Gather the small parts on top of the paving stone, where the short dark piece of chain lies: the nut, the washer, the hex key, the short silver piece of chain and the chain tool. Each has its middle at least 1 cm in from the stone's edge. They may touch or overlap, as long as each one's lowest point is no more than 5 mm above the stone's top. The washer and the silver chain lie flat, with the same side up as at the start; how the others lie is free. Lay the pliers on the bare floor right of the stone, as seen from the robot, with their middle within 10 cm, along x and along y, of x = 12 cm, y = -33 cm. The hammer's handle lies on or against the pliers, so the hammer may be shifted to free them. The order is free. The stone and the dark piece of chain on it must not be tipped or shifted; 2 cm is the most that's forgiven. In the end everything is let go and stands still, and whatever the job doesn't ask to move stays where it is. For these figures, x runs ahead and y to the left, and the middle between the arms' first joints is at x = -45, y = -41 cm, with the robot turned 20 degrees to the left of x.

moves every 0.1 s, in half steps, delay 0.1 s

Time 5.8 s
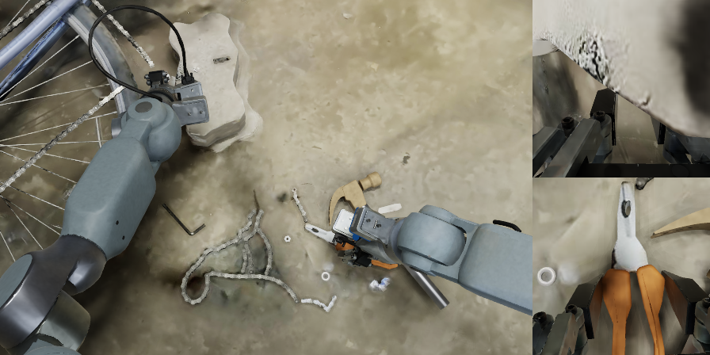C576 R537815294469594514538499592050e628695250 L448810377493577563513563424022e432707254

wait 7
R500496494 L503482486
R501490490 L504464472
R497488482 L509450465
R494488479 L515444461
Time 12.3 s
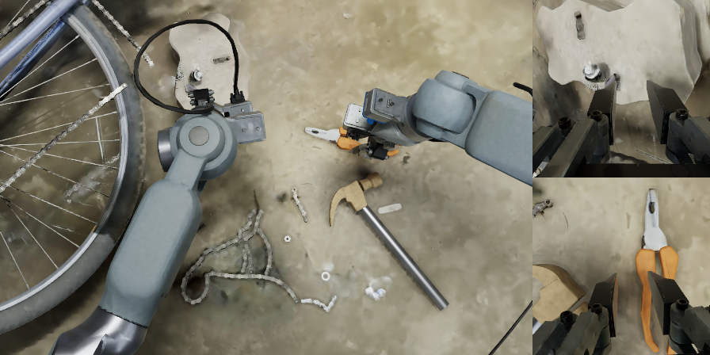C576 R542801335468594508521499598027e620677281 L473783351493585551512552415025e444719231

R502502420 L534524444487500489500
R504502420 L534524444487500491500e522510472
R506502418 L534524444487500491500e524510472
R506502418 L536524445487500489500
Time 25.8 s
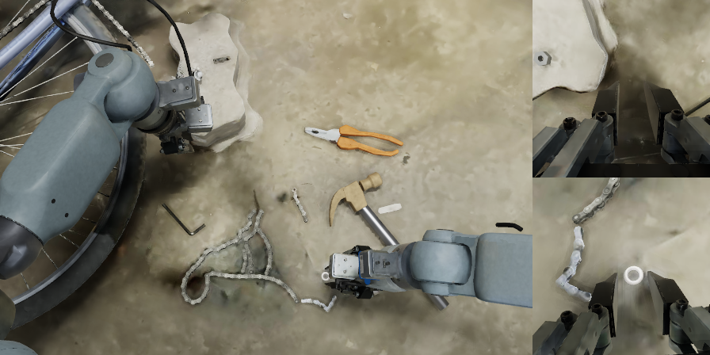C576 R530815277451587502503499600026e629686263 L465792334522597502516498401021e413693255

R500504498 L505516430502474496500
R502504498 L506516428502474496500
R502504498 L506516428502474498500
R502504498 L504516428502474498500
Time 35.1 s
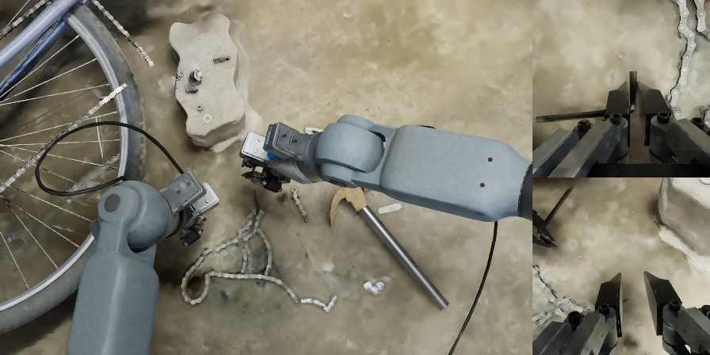C576 R491792321449585512528502596020e605686285 L469805304521597515558500418008e444720205

R514508469498502500500e512486503 L513450535502512500493
R518506469 L515444537500516502493
R523510462500502498500 L516432551502516502493e483496561
R514508469 L513452537502512500493e493498542
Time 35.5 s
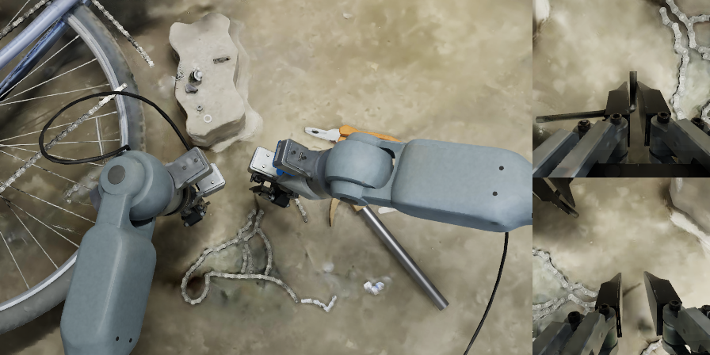C576 R495793315450585513529503596020e609684284 L472795310521597512550500413008e440719214

R513508465 L511458543502512500493
R519510465500502500500e516490497 L512456551500516502493
R525514458e518490495 L513448565502518502493
R516508469 L507466541502512502493
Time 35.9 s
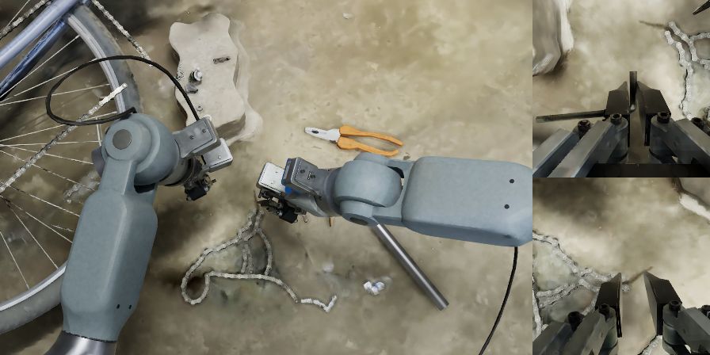C576 R499795309450585514531502595020e612684282 L475786319522597509541500409008e438718226

R521508465500502498500 L505474544500512502493
R528512452500504498500 L508476555498518500493
R535518433498504500500 L500474574500518502493
R535518435 L501482570498518502493
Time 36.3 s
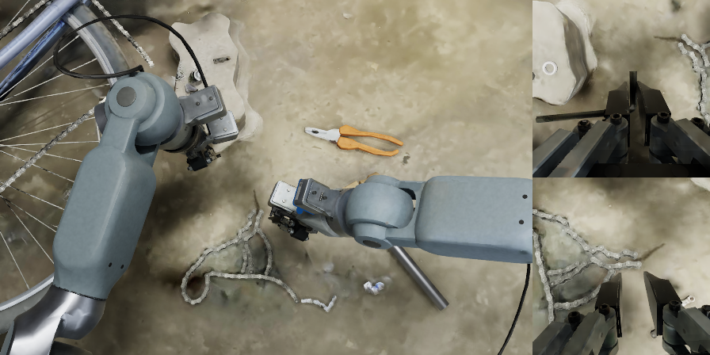C576 R504797302451586516533501594020e617684279 L477781329523597507531499405008e434713240

R535518435498502498500e526498480 L499488570498518504493
R535516437498504498500e524498480 L496492572500516504493
R533514434498504500500 L502496572498516502493
R537518435500504500500 L500498572498514500493e507448585
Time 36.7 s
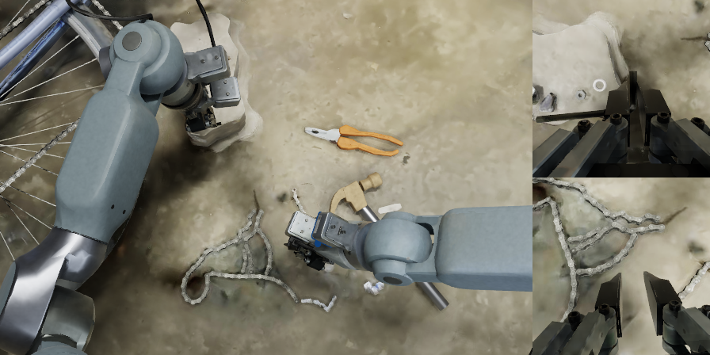C576 R511800291452586517536501593020e622684274 L477779343522598503518499402008e434706257

R535516435500504500500 L498502572498514500493e505440585
R535516433 L485510569498518506493
R535516435498504498500 L495528560498516504493
R535516439 L500538552498510502493
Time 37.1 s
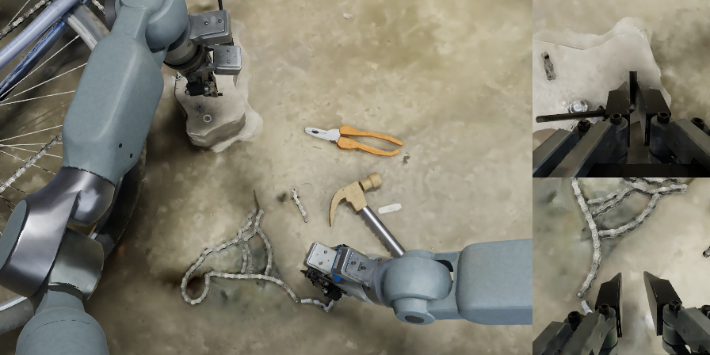C576 R519803279453586520538500592020e628685268 L477780358521598499506498400008e439697273

R519510457 L494528526e519464542
R519510467500502500500 L493528512e506472527
R518508469 L485534511
R521512460498502498500 L496536506
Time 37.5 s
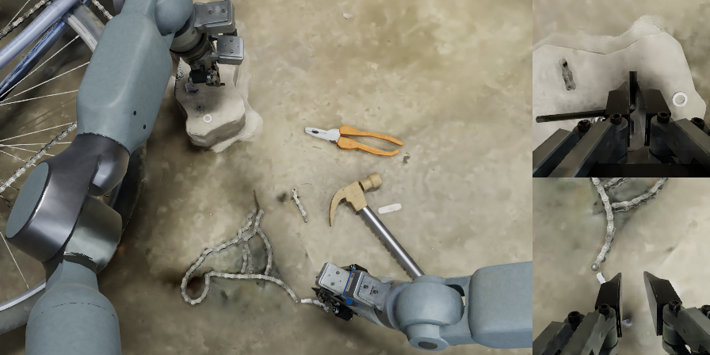C576 R524805272454586521540499592020e630685264 L477787364521598498503498400008e445691281

R516508471 L502524506
R512504477 L500516504
R512504481 L500510502
R508504481e507504483 L500506502
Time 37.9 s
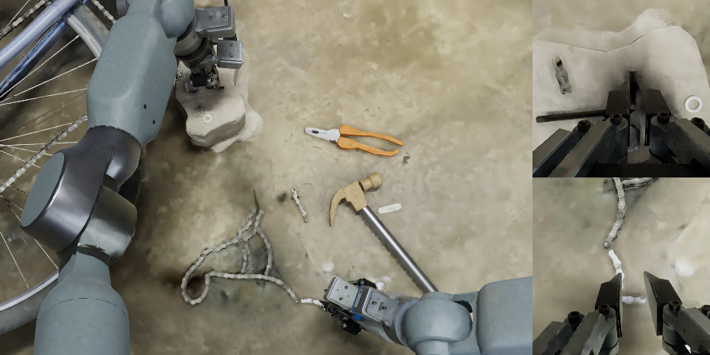C576 R527807266455587521541499591020e632685261 L477793364520598498503497400008e449689283

R507504483500502500500e507504483 L502504502e497490508
R507504485 L502504502e497488508
R507504487 L492506503
R507504487 L494506502
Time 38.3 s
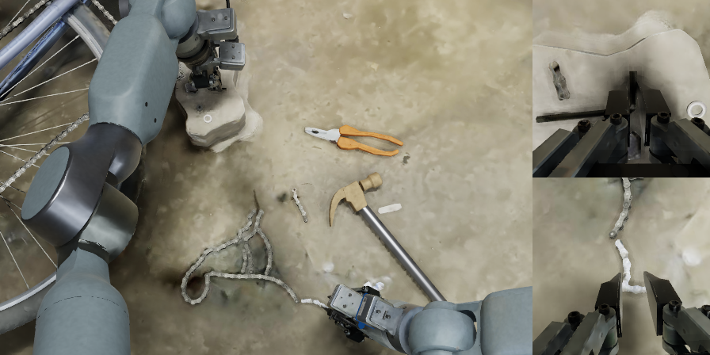C576 R528807264455587522542499591020e633685259 L477794364521598498503497400008e449688284

R505504490 L502500502500502498514
R502502496 L506498502500502498509
L504496504500500500507
L504496502
